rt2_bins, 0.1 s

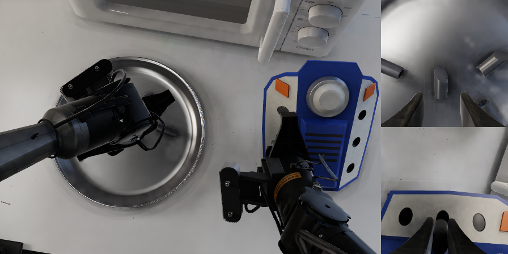R 244 -132 111, 53 11 -84, 82 19 54, 13. L 248 102 48, 9 10 -99, 69 -72 -1, 33. Camera 83 -32 893, 22 4 -98, 18 -98 0

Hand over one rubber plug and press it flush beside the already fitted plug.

0 128 128 128 127 129 128 235 127 127 128 128 128 128 168
